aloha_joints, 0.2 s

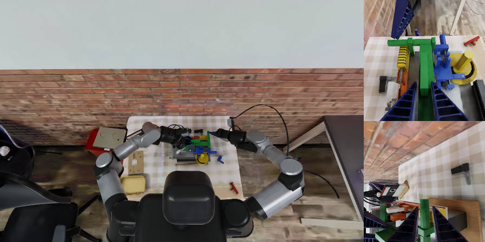R joints 96 -137 -78 -93 -2 -26 59, 477 -191 219, 48 67 -56, 1 -65 -76, 23. L joints -64 45 -51 -88 -75 -52 -42, 413 -68 237, 1 -82 -57, -100 -1 0, 24. Camera 25 -4 1296, 45 0 -89, -1 -100 0
[-1.124, 0.783, -0.883, -1.537, -1.313, -0.910, -0.731, 0.23, 1.684, -2.396, -1.367, -1.618, -0.033, -0.459, 1.027, 0.23]

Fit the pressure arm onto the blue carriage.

[-1.124, 0.783, -0.883, -1.537, -1.313, -0.910, -0.731, 0.23, 1.673, -2.355, -1.359, -1.646, -0.022, -0.481, 1.028, 0.35]
